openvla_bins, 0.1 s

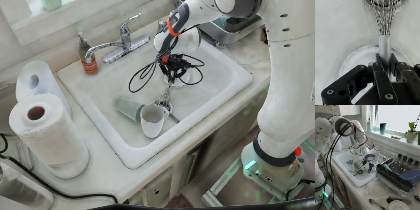R 69 -121 1225, -5 73 69, -94 -27 21, 19. Camera 796, 0 -57 -82

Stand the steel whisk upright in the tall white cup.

127 123 119 138 131 126 1
